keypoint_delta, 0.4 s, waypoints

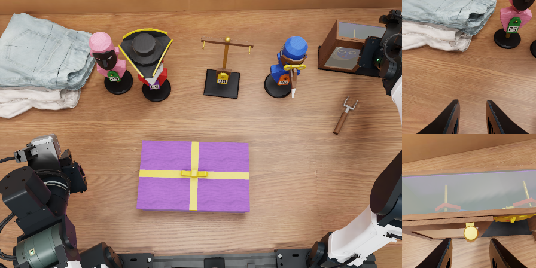R 428 721 477, 15 68 72, 98 1 -21, 29. L -293 694 193, -17 57 80, 98 -1 21, 22. Camera 899, 0 94 33, 100 0 0

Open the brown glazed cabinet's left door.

R503508511495498503504498501 L500500500
